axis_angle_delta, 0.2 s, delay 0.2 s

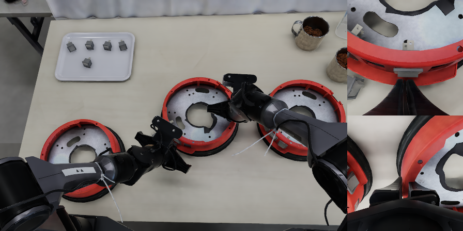R 338 -104 63, 27 -2 -96, 5 100 0, 8. L 236 70 58, 45 -28 -85, -53 -84 -1, 2. Camera 0 1 853, 38 8 -92, 6 -100 -7

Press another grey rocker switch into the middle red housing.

right position: -0.8 -0.1 -0.9; rotation: -0.52 0.80 0.28 1.8; gripper: 0.0
left position: -0.1 0.2 -0.1; rotation: 0.52 0.75 0.40 0.2; gripper: 3.5
